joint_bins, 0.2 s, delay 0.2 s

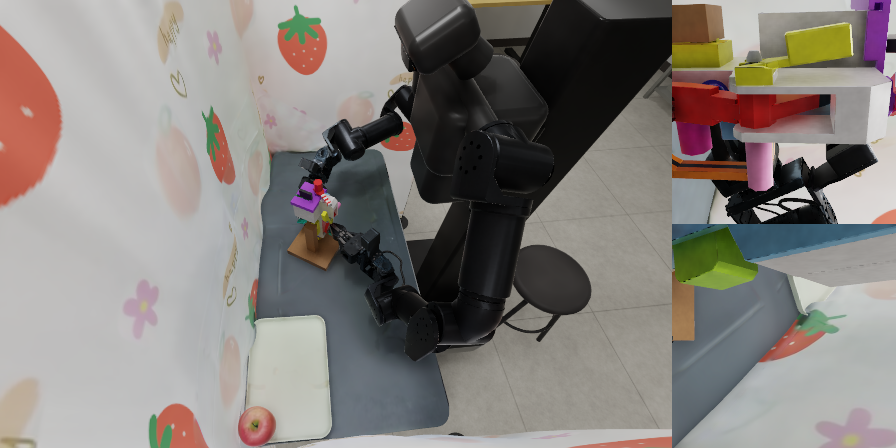R joints 12 -22 21 -108 1 22 34, 377 -49 105, 47 74 -48, 84 -55 -2, 0. L joints -18 47 -92 -87 24 -46 20, 276 34 132, 60 -80 -1, -80 -60 -1, 0. Camera 323 575 956, -5 -56 -83, -100 10 0

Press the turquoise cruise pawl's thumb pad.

128 128 128 128 128 128 128 0 129 130 128 127 127 127 129 0
